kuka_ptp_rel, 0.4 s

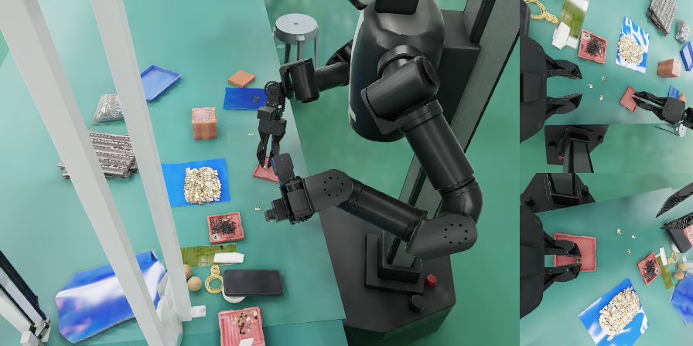R joints -11 -22 46 -117 36 59 68, 326 0 20, 7 46 -88, 99 -16 0, 13. L joints 41 35 15 -142 -16 44 -65, 247 251 81, 24 -47 -85, -88 -47 0, 33. Camera 159 1028 1083, 12 -68 -73, -98 -18 0

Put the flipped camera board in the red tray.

R: PTP_REL {A1 0.01, A2 0.10, A3 -0.08, A4 0.36, A5 -0.16, A6 -0.21, A7 -0.16}
R: GRIP(26.7)
L: GRIP(31.4)
